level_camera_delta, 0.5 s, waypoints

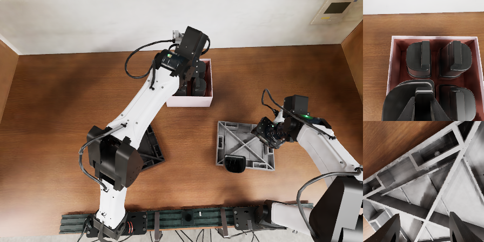R 283 719 229, -25 95 19, 77 31 -56, 42. L -1 572 440, -1 76 65, 100 1 1, 11. Camera 794, -1 93 37, 100 1 0

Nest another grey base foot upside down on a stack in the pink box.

R500500501500500500499 L498515494502501496489
